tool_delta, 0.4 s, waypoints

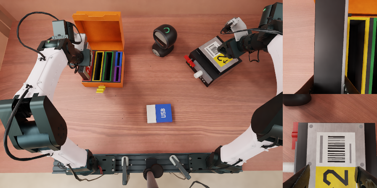R 325 601 395, -30 85 43, 83 1 56, 51. L -264 658 374, -2 93 38, 100 4 -3, 26. Camera 787, -2 95 31, 100 2 0

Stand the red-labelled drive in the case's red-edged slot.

R500500500500500500499 L493499512495498500474
